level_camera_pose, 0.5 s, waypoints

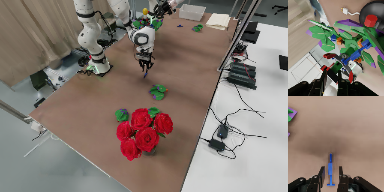R -15 809 886, -14 95 -28, -91 0 42, 32. L 66 555 1354, -86 50 -12, 46 63 -62, 24. Camera 866, -2 80 60, 100 3 0
R496702471486595472409500542032 L516639589414550488546563438024

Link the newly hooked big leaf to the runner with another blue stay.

R497710470487595471410500543032 L516639588414550488545563437024
